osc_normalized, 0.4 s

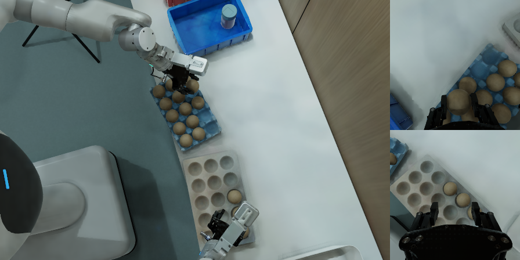R 559 -215 198, 44 37 -82, 63 -77 -1, 49. L 576 202 119, 48 -32 -82, -57 -82 -1, 39. Camera 470 -191 1230, 7 22 -97, 96 -29 0

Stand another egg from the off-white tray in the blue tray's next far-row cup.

[0.000, 0.000, 0.000, 0.000, 0.000, 0.000, -0.41, -0.003, 0.036, -0.040, -0.003, -0.004, 0.008, 0.06]
